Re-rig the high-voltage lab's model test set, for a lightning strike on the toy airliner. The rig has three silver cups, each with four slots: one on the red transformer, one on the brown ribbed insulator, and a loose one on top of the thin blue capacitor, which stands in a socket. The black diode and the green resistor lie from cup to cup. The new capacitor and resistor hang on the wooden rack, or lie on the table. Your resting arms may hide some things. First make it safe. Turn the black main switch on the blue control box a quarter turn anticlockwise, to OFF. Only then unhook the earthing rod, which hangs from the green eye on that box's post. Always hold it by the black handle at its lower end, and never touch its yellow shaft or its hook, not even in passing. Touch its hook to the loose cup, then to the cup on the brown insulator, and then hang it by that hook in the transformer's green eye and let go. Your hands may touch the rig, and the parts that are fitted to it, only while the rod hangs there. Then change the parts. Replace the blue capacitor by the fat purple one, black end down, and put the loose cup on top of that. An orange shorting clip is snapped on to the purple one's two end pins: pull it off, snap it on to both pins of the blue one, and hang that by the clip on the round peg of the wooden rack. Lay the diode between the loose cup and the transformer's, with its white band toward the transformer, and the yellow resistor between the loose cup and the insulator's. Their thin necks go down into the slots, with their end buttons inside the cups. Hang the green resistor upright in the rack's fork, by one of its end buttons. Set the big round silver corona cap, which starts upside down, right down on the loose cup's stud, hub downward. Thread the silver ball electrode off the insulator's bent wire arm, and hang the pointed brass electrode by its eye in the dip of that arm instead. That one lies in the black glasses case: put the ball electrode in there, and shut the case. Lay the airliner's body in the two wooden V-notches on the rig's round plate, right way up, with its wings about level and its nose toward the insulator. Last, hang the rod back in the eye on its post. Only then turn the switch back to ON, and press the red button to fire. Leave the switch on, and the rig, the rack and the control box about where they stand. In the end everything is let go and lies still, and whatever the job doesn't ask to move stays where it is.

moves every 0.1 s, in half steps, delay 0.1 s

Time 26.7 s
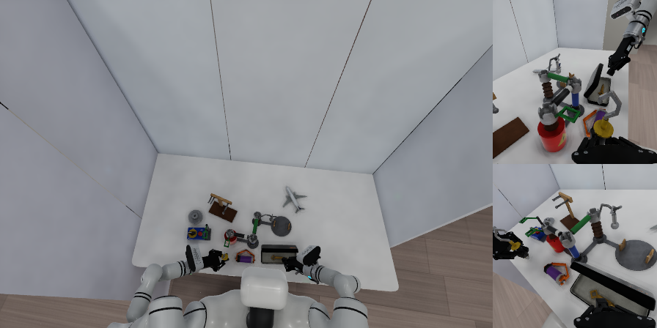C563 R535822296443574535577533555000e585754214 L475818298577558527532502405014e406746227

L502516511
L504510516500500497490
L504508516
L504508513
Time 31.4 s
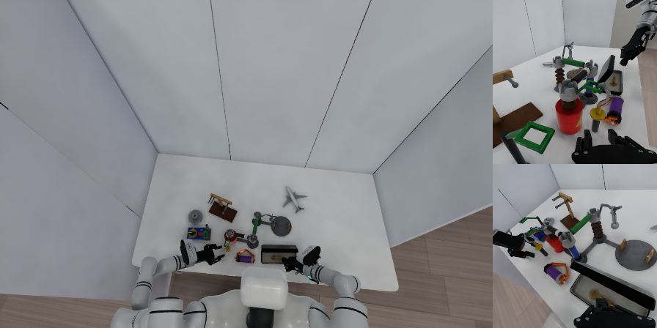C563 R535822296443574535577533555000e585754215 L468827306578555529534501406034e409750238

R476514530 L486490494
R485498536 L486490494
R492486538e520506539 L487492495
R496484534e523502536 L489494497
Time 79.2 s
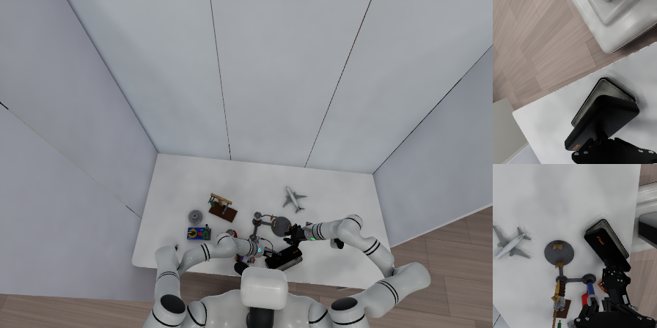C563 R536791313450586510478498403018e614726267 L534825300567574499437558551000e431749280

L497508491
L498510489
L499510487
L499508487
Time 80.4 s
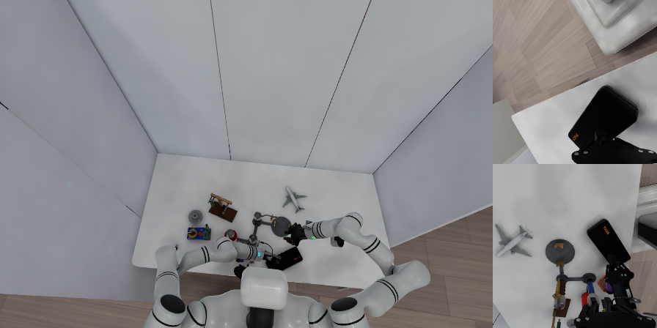C563 R536790314450586509479498402018e614726269 L534828297567574499437558551000e430749280

hold
L500502500
L500504500
L500506500
L500506500
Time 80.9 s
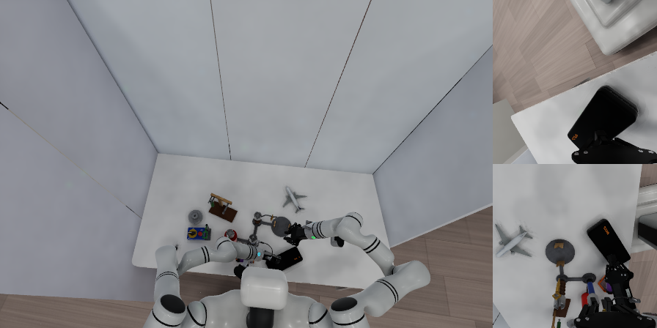C563 R536790314450586509479498402018e614726269 L534828297567574499437558551000e430749280

L500506500
L501506499
L501506499
L501504499e500494508
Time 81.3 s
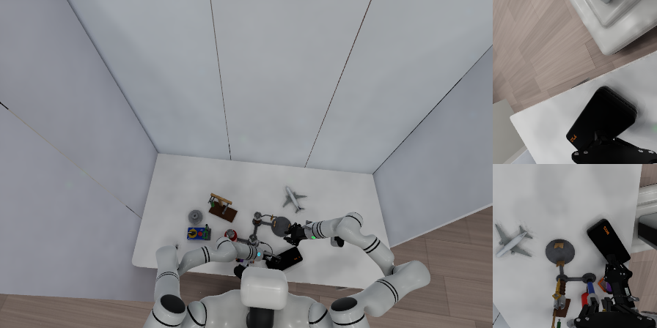C563 R536790314450586509479498402018e614726269 L534829297567574499437558552000e430749280

L499506499e498492510
L497506503
L497504503
L500500500
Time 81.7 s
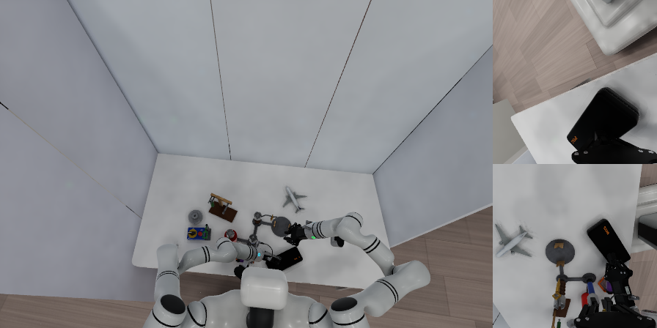C563 R536790314450586509479498402018e614726269 L534829297567574498437559551000e430748281

hold
hold
hold
hold
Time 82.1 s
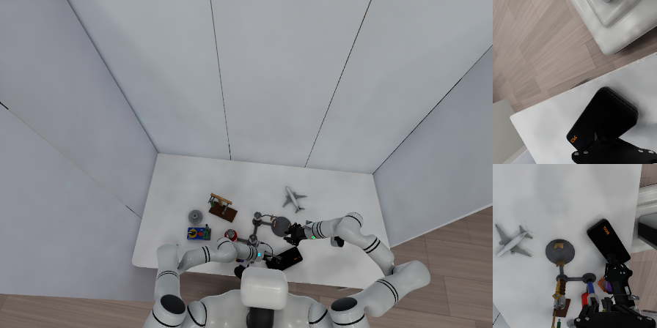C563 R536790314450586509479498402018e614726268 L534829297567574499437558551000e430748281

R499522479501502501482 L486486500
R499544458501504501482 L473472501
R498554445498504504492 L464468506
R497532467 L476482503
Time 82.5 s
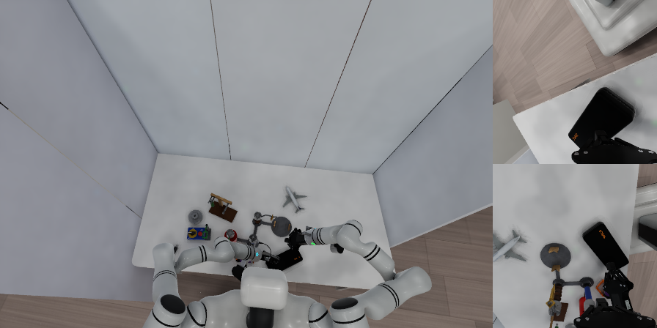C563 R536795309450586511477499403000e615729263 L531825297567574498437558552000e427746282

R495534466500504503500 L486476505506508500500
R493544457503506503500 L491462505510518502500
R495552445500506506500 L491454508513520502500
R495532466501504504500 L494472505508512500500
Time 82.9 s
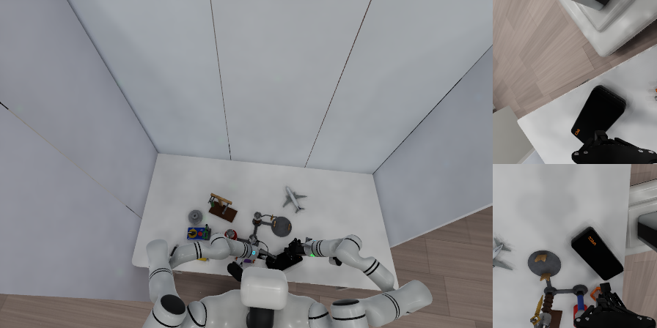C563 R536804301449585513474500403000e615734252 L528819297566575496441555559000e423742285

R495532466501506504500 L487480509508512500500
R493542457503506506500 L480476511511518500500
R495552445501508507500 L477470513511520500500
R494530467500506506500 L486482508507512502500
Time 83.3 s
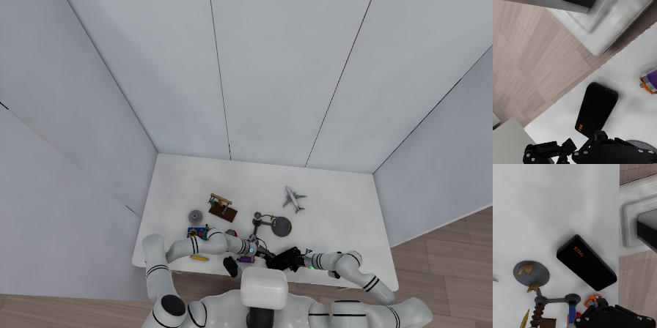C563 R536812293447583516471501404000e614737239 L525814298565575494449550570000e421737288

R495532469500508506500 L478488512507512502500
R494542462505510509500 L467488514510520499500
R495552445501514510500 L458488523510518499500
R497530467498510507500 L474494513506508500500
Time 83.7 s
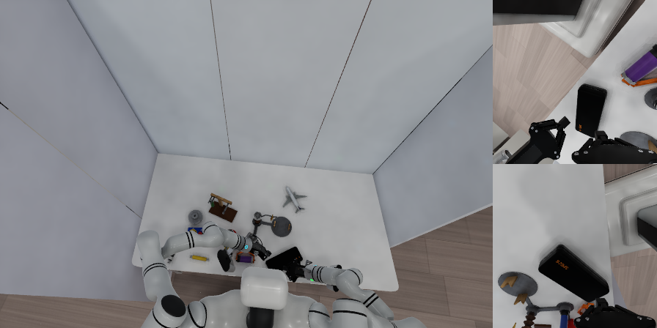C563 R536820285445581521466501406000e611739226 L520811300564576490460544580000e418733290

R496524484498506504500 L466492516508516500500
R495528494503504503500e480512478 L448484521516530499500
R493532487501506504500e478512477 L435484530517528501500
R490530490501506507500 L437484526514528500500
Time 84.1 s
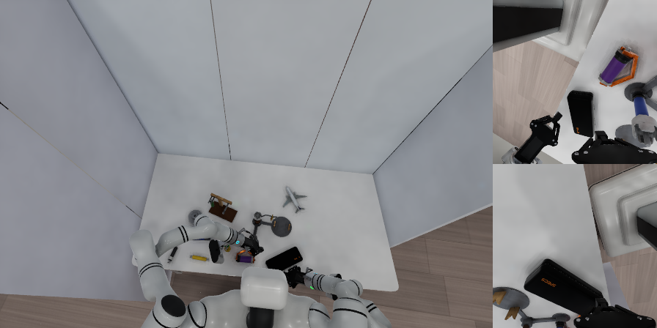C563 R536827281444579523463501407000e607740220 L511808304563577487475536590000e414730290

R492540497 L437482529514530500500
R491546508 L440482529517530501500
R477526519 L447478531518530499500e494488503
R467504526 L452474534516532499500e503488509
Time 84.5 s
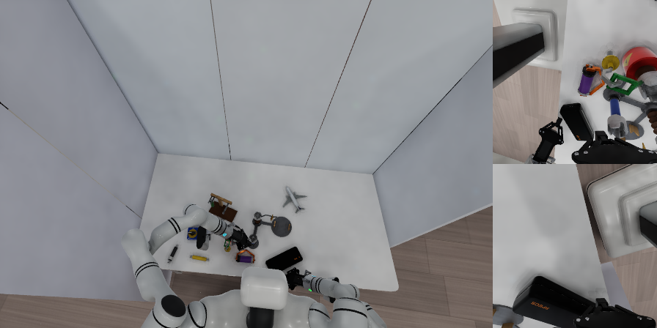C563 R535835280443578524461500408000e604743220 L499805309559579482498524597000e412726291

R462496524 L469476532511526498500
R464496523 L483478529509518497500
R468496522 L489480524507516499500
R474496519 L491482522507516499500
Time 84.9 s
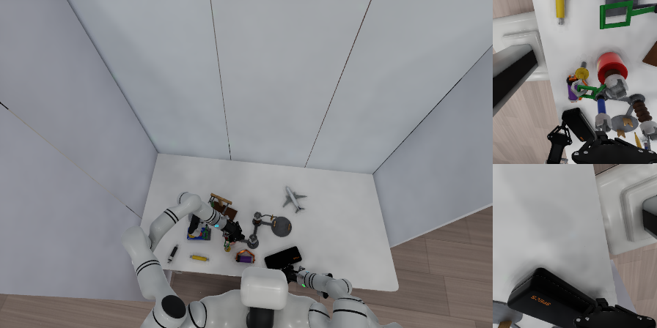C563 R530836284443578524460499408000e602747223 L493801315556580479515516598000e413724293

R481496515 L491478528509518497500
R485496511 L495476530509516497500
R488498508 L499478525506514497500
R490498507 L498484518506514497500
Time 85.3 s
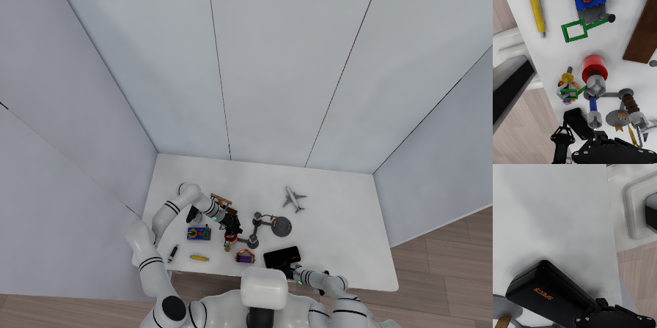C563 R526836287442578524461499408000e600750225 L490796321554581476529509595000e417720297

R493498507 L500488514503508497500
R491498508 L498490510503508497500
R488498511 L498492507506512497500
R487498512 L498492507506512497500
